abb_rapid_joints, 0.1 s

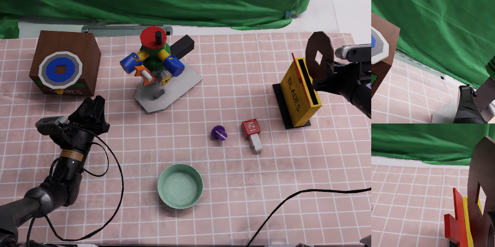R joints -19 78 -67 43 39 -49, 405 -323 278, 81 18 -56, 18 -98 -6, 3. L joints -17 85 -16 -6 -62 -32, 357 216 174, 98 -19 -4, -14 -83 54, 29. Camera 10 -3 912, 37 -1 -93, 1 -100 1
T_ROB_R: MoveAbsJ [-19.4,77.7,-66.8,42.7,39.3,-49.2], vmax, fine, tool0;
T_ROB_R: g_MoveTo 3.0;
T_ROB_L: MoveAbsJ [-17.0,84.6,-16.0,-5.8,-61.9,-32.4], vmax, fine, tool0;
T_ROB_L: g_MoveTo 29.1;

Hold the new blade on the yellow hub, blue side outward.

T_ROB_R: MoveAbsJ [-20.1,78.3,-61.7,45.1,35.1,-57.1], vmax, fine, tool0;
T_ROB_R: g_MoveTo 0.0;
T_ROB_L: MoveAbsJ [-11.2,87.3,-16.1,-0.6,-62.4,-43.2], vmax, fine, tool0;
T_ROB_L: g_MoveTo 30.3;
